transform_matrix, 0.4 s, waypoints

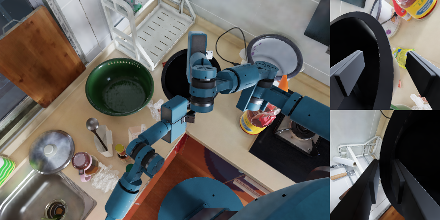R 566 -221 402, 58 -42 -70, -57 40 -72, 16. L 437 -140 275, 17 -88 -44, -45 33 -83, 56. Camera 207 139 1074, 32 -22 -92, -56 -83 0
right matrix: -0.582 -0.570 0.580 0.566 -0.813 0.404 -0.419 -0.221 0.004 -0.716 -0.698 0.402; gripper: 0.016
left matrix: -0.877 -0.450 0.166 0.437 -0.335 0.325 -0.885 -0.140 0.344 -0.832 -0.436 0.275; gripper: 0.056

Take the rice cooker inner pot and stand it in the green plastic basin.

right matrix: -0.583 -0.569 0.580 0.566 -0.812 0.404 -0.420 -0.221 0.005 -0.716 -0.699 0.402; gripper: 0.000
left matrix: -0.877 -0.450 0.166 0.437 -0.334 0.325 -0.885 -0.141 0.344 -0.832 -0.436 0.275; gripper: 0.014
